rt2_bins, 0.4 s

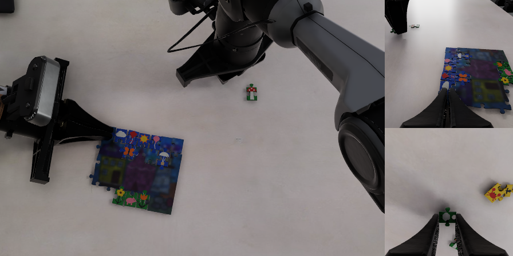R 367 -107 21, -1 0 -100, 52 -85 -1, 18. L 278 62 11, -10 -89 -44, -99 10 2, 1. Camera 19 -10 831, 31 -6 -95, -1 -100 6

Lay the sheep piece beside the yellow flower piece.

0 96 158 134 128 127 158 222 128 128 128 128 128 128 252
